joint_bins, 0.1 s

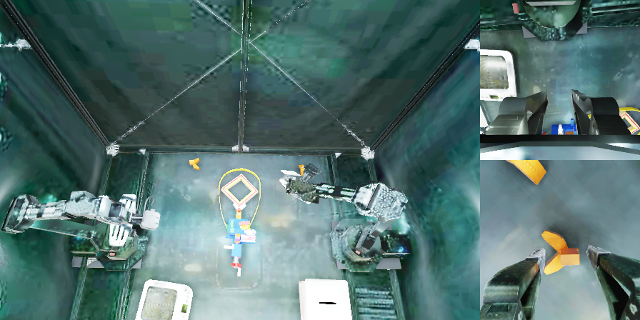R joints -33 7 37 -28 52 118, 225 -245 40, 30 -25 -92, -66 -75 -1, 41. L joints -2 -45 25 1 102 2, 3 338 284, 1 -12 -99, 100 -8 2, 26. Camera -226 20 1231, 44 -2 -90, 1 -100 2

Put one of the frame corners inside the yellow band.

128 128 128 128 128 128 198 128 128 128 128 128 128 128
